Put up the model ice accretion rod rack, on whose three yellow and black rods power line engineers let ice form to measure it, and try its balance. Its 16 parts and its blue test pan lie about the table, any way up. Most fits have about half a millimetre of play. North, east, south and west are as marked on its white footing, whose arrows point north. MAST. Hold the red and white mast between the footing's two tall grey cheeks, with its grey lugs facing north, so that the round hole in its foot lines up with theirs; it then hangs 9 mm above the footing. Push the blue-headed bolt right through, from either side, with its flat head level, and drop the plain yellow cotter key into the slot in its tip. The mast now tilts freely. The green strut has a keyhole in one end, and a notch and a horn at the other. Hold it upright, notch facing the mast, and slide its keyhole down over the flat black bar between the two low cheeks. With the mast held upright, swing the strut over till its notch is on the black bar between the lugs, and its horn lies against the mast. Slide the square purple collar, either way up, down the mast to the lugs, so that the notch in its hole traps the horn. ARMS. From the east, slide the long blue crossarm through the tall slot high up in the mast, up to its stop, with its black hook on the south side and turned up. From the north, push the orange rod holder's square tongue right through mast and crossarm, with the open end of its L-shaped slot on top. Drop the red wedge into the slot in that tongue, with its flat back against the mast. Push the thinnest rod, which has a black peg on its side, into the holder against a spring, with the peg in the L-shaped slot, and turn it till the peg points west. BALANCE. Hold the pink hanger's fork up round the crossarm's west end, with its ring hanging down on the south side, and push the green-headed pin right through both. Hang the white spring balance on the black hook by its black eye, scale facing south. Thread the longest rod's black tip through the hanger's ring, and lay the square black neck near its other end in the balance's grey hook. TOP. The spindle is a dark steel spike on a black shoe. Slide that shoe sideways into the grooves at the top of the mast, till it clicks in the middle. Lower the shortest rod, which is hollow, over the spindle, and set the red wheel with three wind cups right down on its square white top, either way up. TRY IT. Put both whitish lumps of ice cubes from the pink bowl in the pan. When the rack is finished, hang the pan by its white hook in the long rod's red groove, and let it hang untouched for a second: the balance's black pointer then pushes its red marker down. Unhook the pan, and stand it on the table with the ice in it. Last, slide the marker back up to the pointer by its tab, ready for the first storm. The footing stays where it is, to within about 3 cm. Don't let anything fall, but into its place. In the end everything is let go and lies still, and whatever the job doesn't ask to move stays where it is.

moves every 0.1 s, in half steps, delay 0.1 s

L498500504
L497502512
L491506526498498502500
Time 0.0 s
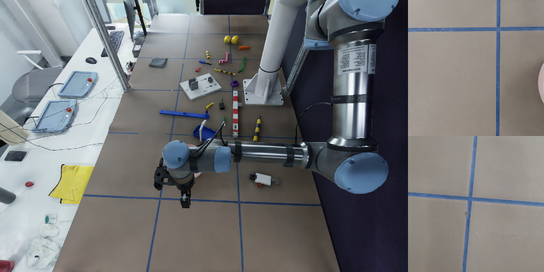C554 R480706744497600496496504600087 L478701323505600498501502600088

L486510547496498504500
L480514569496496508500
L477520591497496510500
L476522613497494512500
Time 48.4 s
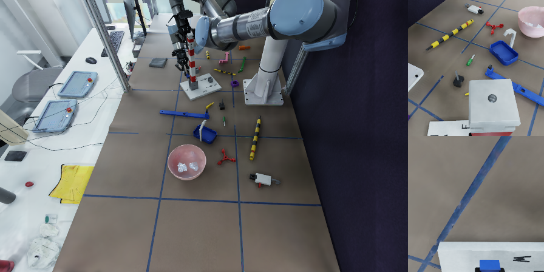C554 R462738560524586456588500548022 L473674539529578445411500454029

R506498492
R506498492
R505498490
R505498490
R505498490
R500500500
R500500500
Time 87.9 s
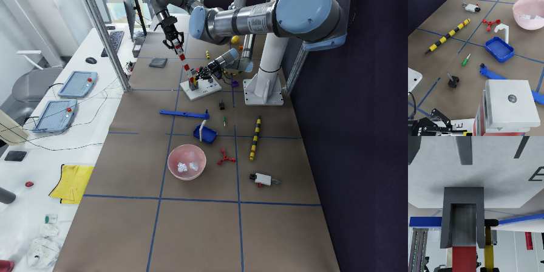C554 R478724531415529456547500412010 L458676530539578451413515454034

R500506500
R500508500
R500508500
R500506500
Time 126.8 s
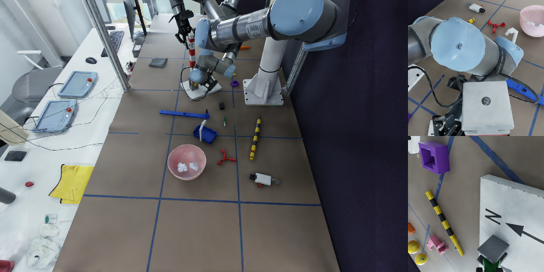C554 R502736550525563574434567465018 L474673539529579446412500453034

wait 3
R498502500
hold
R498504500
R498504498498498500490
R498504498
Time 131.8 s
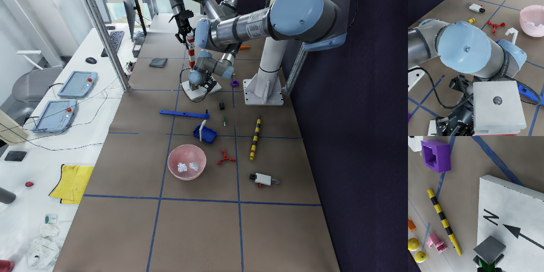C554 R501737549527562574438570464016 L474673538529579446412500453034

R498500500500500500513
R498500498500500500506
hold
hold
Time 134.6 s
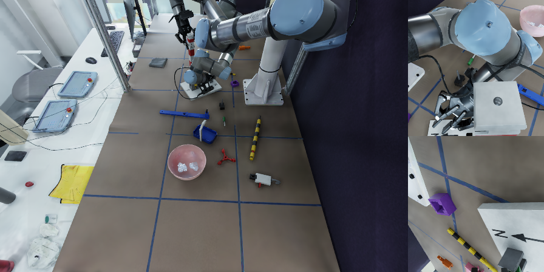C554 R509731540545559567418557505029 L474673539529579446412500453034

R546506508515536519500
R548506507515540519500
R550506507515540519500
R548506507513538517500
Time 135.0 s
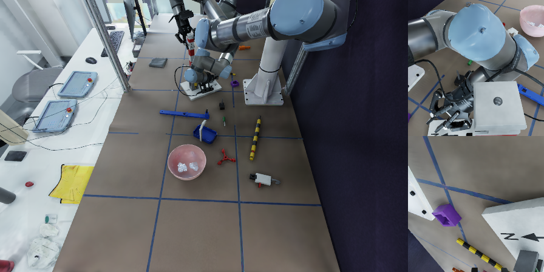C554 R514731540551559563416549522029 L474673539529579446412500453034

R548508505515542519500
R548510505517546523500
R548512503519550525500
R546512504519554527500
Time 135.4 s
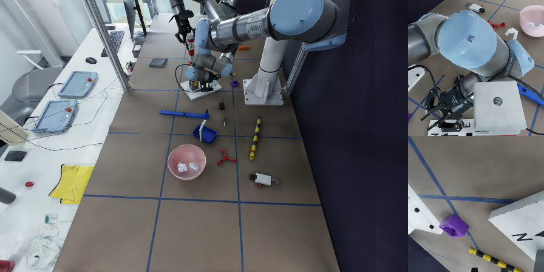C554 R520732541556560557417540539029 L474673539529579446412500453034

R544514504519554527500
R542514504519554525500
R534512504515544521500
R530512502515540519500
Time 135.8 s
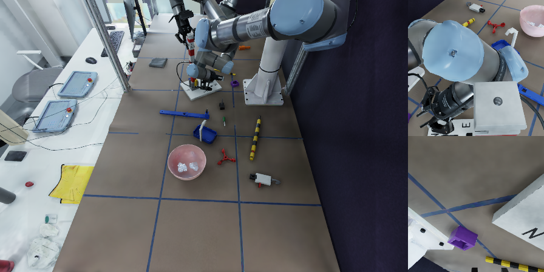C554 R525733541561562549424528559029 L474673539529579446412500453034

R528510503513536517500
R526510503513534515500
R522510503511528513500
R522510503509526514500
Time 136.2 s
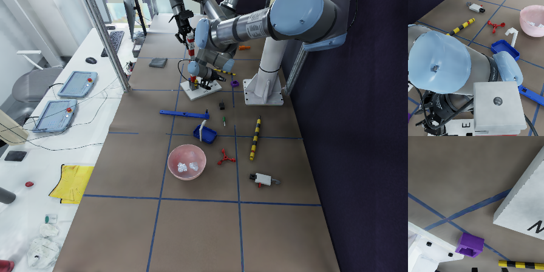C554 R528734541564564543433518572029 L474673539529579446412500453034

R520510503509524512500
R520510501509522512500
R520508501507520510500
R520508501507520510500
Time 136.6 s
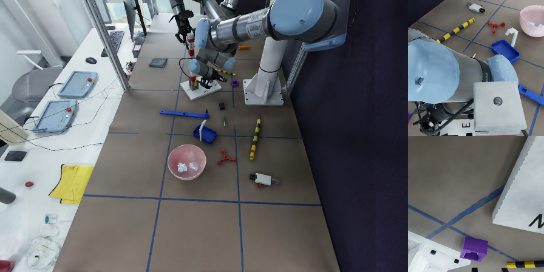C554 R530735541564566539440512579029 L474673539529579446412500453034

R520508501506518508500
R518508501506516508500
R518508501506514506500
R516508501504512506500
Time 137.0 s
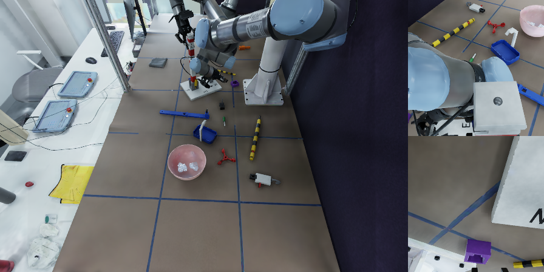C554 R532736541565567536446508584029 L474673539529579446412500453034

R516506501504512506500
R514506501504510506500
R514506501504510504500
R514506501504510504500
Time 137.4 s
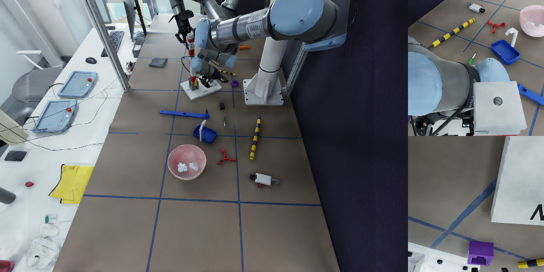C554 R533736541565569534450505586029 L474673539529579446412500453034

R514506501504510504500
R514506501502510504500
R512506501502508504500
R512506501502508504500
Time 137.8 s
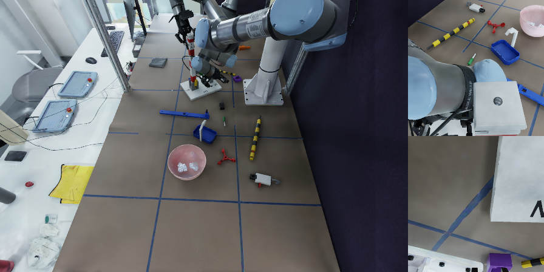C554 R534737541565569532453503588029 L474673539529579446412500453034

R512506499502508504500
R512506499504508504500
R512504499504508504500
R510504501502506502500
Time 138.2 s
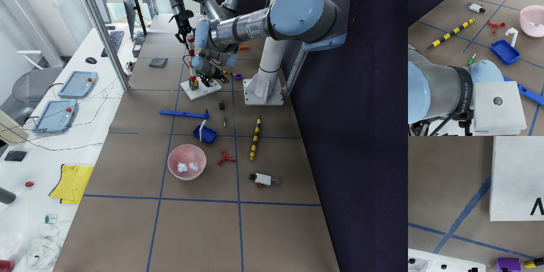C554 R535737541565570530457501590029 L474673539529579446412500453034

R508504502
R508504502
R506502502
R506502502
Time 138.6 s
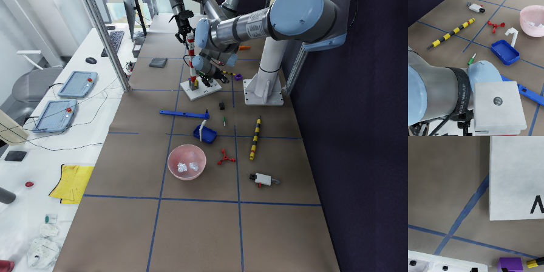C554 R535737541565570529458500591029 L474673539529579446412500453034

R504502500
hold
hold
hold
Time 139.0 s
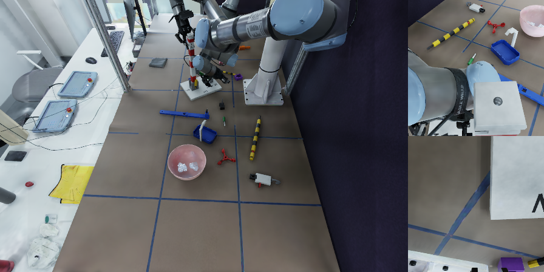C554 R536738541565570529459500591029 L474673539529579446412500453034

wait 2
L500500500500500500513
L500500500500500500513
L500500500500500500513
L500500500500500500513
